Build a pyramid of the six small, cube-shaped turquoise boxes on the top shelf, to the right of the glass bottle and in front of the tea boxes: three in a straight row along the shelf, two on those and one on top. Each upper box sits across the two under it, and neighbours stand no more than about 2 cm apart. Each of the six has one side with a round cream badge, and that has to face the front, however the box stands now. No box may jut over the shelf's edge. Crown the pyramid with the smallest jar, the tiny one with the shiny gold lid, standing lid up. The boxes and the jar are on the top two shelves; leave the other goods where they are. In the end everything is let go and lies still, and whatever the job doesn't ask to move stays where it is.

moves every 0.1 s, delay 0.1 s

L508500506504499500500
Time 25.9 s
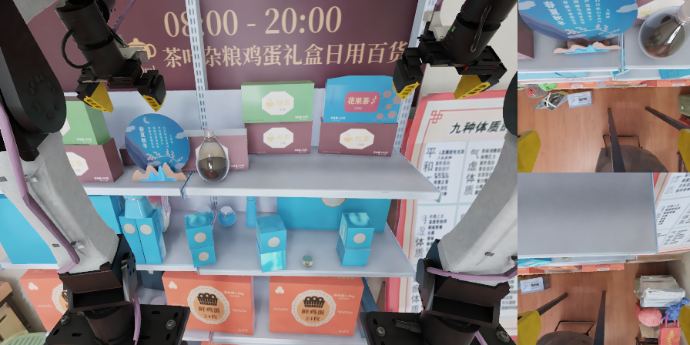C528 R580529376504587549600500492094 L435533387504590544600499492094

L517501513507498501500
L536508518511497500500
L549511521514496499500
L561519519516496498500
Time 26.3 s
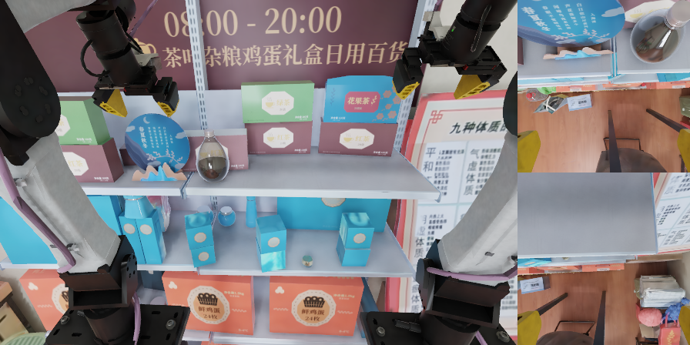C528 R580529376504587549600500492094 L443538389505589545599500490094

L565524520517494496500
L567531517517494496500
L567534517517493496500
L567534515518493495500
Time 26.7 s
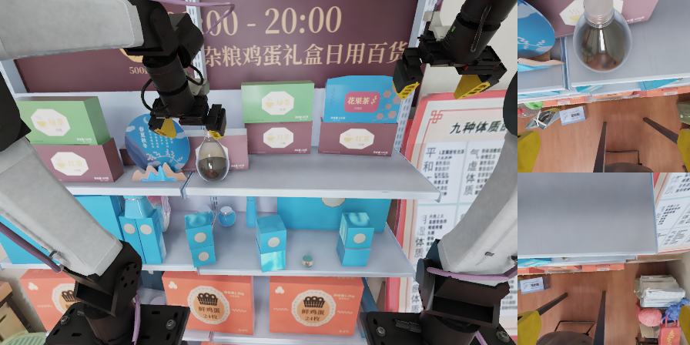C528 R580529376504587549600500492094 L467552390507586551599501484094

L568533514518493495500
L568536513519493494500
L568537511519493494500
L567537509520494493500
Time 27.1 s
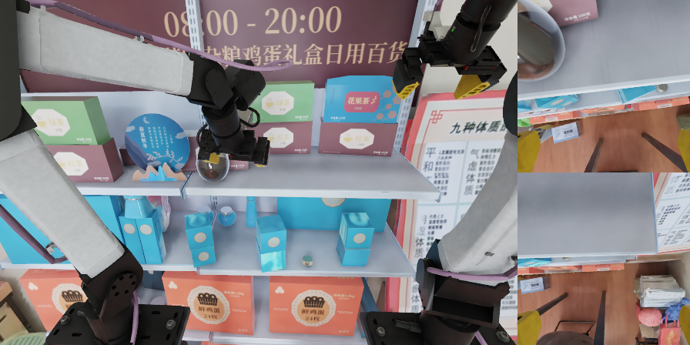C528 R580529376504587549600500492094 L489568388509580560598503481094

L567535508521494493500
L567534507522495492500
L567533507523495491500
L567533507523496491500
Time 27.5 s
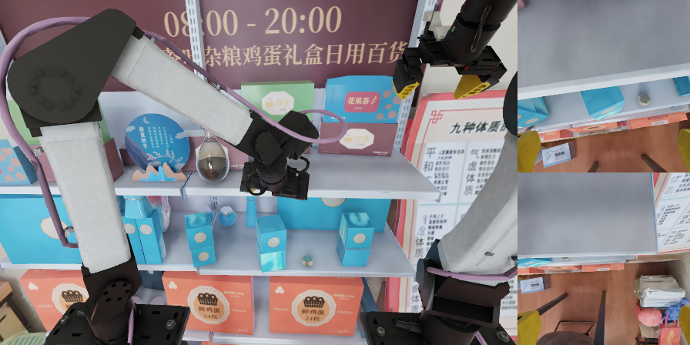C528 R580529376504587549600500492094 L511586386510570570598506480094

L567532507524497490500
L568531509524498490500
L570527511525499489500
L569528512525499489500
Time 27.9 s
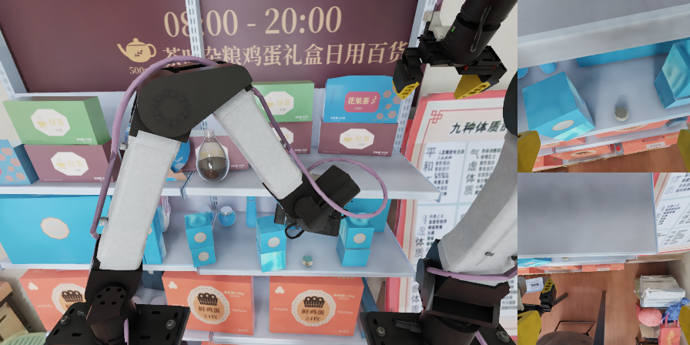C528 R580529376504587549600500492094 L531605384514557581597508478094

L567530512525500491500
L563534512524500493500
L560536513523501494500
L554535516521501494500
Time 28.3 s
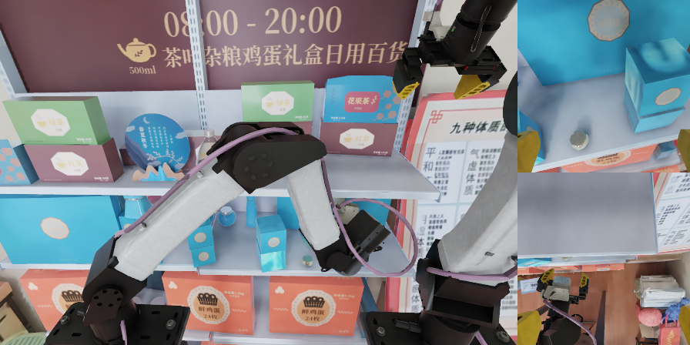C528 R580529376504587549600500492094 L552622386520539590597507476094

L549533519519501494500
L536521527514499495500
L526511534509498495500
L516496529506498496500
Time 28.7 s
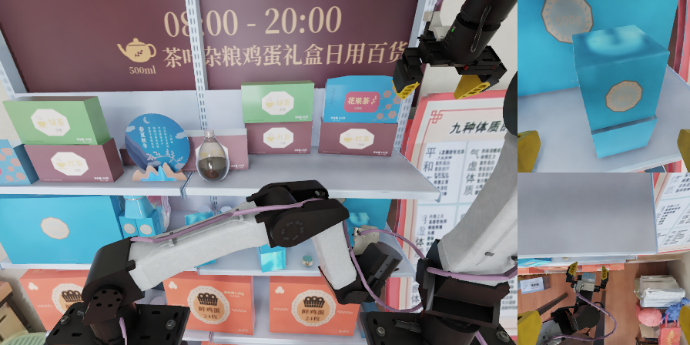C528 R580529376504587549600500492094 L568636391524524594596506474094

L510489526504498495500
L504494514502499497500
L503501505
L501505501
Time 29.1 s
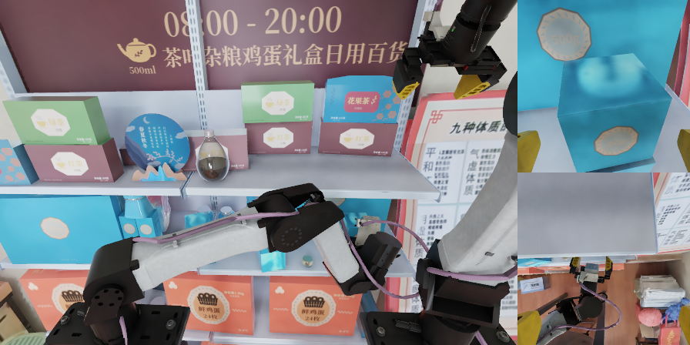C528 R580529376504587549600500492094 L571632398522519596597501477094

L501506500
L501506500
L501506500
L501505500
L501502500
